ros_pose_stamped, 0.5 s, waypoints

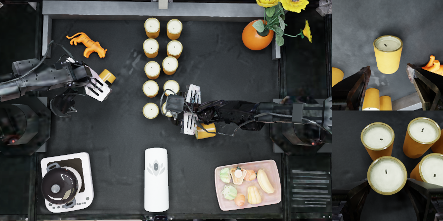R 52 -33 30, 8 62 -78, 99 -13 0, 49. L 140 202 78, 13 -11 -99, 62 78 0, 54. Camera -9 6 856, 7 -3 -100, 0 -100 3
right_pose: {position: {x: 0.0523, y: -0.0327, z: 0.0301}, orientation: {x: -0.710, y: -0.623, z: -0.246, w: 0.219}}
right_gripper: {position: 0.0490}
left_pose: {position: {x: 0.1404, y: 0.2020, z: 0.0782}, orientation: {x: 0.327, y: 0.941, z: -0.029, w: 0.077}}
left_gripper: {position: 0.0539}

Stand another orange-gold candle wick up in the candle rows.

right_pose: {position: {x: 0.0530, y: -0.0347, z: 0.0294}, orientation: {x: -0.712, y: -0.620, z: -0.246, w: 0.217}}
right_gripper: {position: 0.0552}
left_pose: {position: {x: 0.1444, y: 0.1984, z: 0.0811}, orientation: {x: 0.327, y: 0.941, z: -0.031, w: 0.083}}
left_gripper: {position: 0.0552}
